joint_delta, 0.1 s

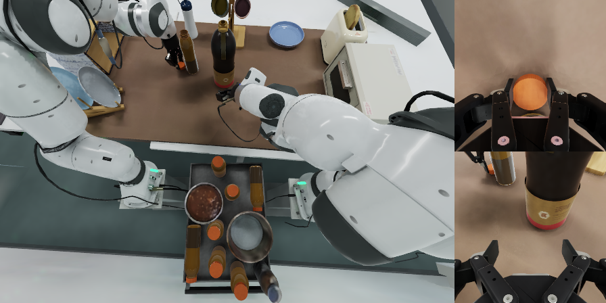R joints -43 -36 89 -154 -26 205 63, 375 21 102, 67 41 -62, 51 -86 -1, 88. L joints -14 19 -1 -117 -6 135 -79, 582 296 16, -2 -6 -100, 95 -31 0, 42. Camera -119 -9 702, 32 2 -95, 7 -100 0

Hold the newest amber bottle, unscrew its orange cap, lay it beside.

R495480507505509499503499 L500500500500500500500520
